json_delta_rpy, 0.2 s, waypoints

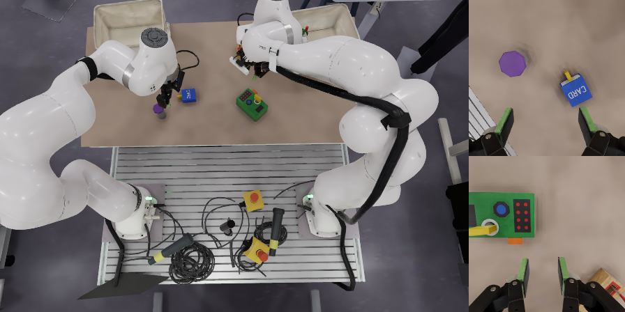R 475 -91 107, -11 13 -98, 70 71 2, 42. L 376 211 123, 6 6 -100, 93 -38 3, 81. Camera -141 -26 1069, 28 0 -96, -1 -100 -1

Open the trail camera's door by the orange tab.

{"right": {"position": {"x": 0.8, "y": -20.2, "z": -13.3}, "rotation": {"roll": 10.5, "pitch": 10.6, "yaw": 0.4}}, "left": {"position": {"x": 0.0, "y": -0.3, "z": -0.1}, "grip": 1.00}}
